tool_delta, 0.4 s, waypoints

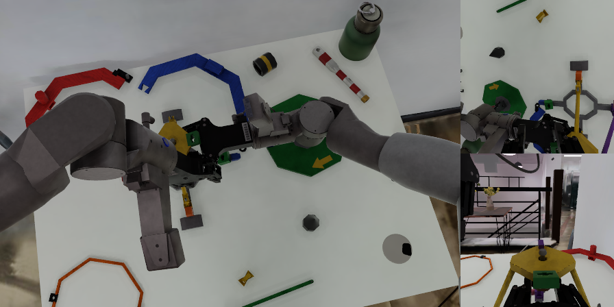R -97 825 282, -98 -1 -20, -20 0 98, 29. L -46 735 198, 35 93 6, -93 36 -9, 40. Camera 960, 0 95 31, 100 0 0

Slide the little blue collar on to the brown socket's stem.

R504499500500499500471 L500500500500500500501
